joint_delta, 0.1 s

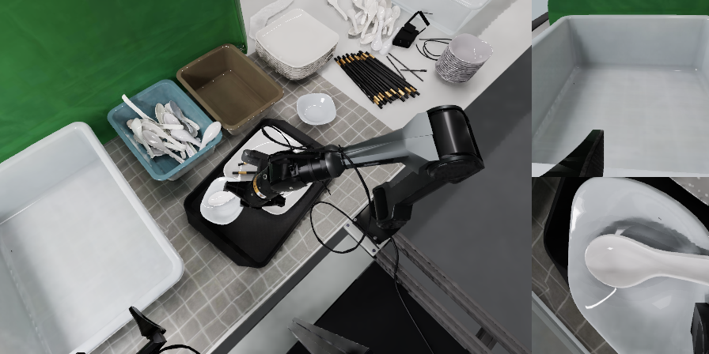R joints 46 86 -52 -6 36 101, 243 -57 112, 31 25 -92, -70 -59 -39, 2. L joints 1 1 -3 3 16 -1, 184 305 193, 98 3 -18, 3 -100 -2, 100. Camera 34 60 774, 31 -28 -91, -66 -75 0

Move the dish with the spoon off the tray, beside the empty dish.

R499498503504493497498
